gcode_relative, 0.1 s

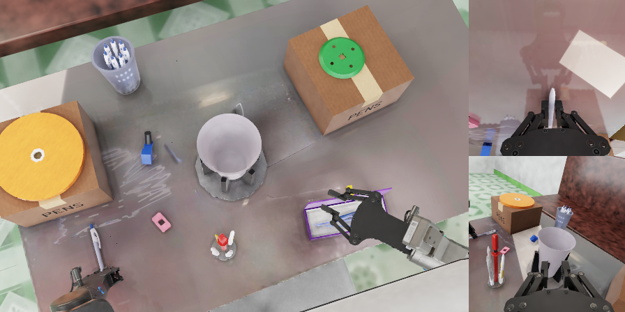R 218 -144 248, 73 66 -14, 68 -70 21, 18. L 259 277 12, 35 0 -94, -1 100 0, 9. Camera 117 51 1045, 27 -9 -96, -32 -95 0

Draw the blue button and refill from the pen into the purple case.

T1 G91 G1 X0.0 Y0.0 Z0.0 A0.0 B0.0 C0.0 S18.2
T2 G91 G1 X-2.0 Y-2.9 Z15.5 A-0.4 B1.0 C0.4 S0.0
